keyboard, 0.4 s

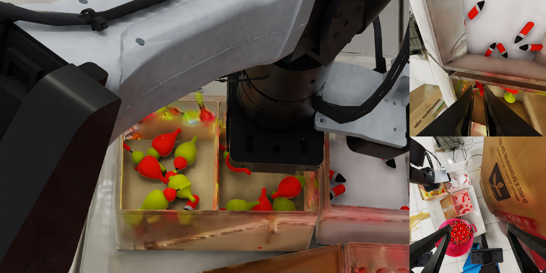R 253 397 213, 15 89 43, 95 -1 -31, 98. L 86 662 477, 1 97 26, -2 26 -97, 19. Camera 703, 5 81 58, 100 -6 0

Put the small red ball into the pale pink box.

L> s1 x1
